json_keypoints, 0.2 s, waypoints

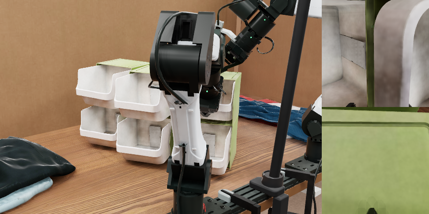R 242 -98 268, 54 35 -77, 54 -84 0, 0. L 192 4 177, 47 -48 -74, 40 -63 66, 30. Camera -562 789 489, 74 -61 -27, -64 -77 0
{"right": {"points": [177.4, -140.0, 360.2, 236.4, -89.7, 268.0, 247.3, -106.5, 267.9]}, "left": {"points": [136.0, 61.9, 266.1, 202.1, -11.8, 193.8, 181.9, 20.1, 160.4]}}

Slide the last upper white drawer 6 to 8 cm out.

{"right": {"points": [179.4, -134.8, 346.3, 233.9, -88.3, 249.5, 244.6, -105.2, 249.4]}, "left": {"points": [135.9, 62.6, 264.8, 199.7, -8.1, 189.1, 184.2, 17.5, 162.7]}}
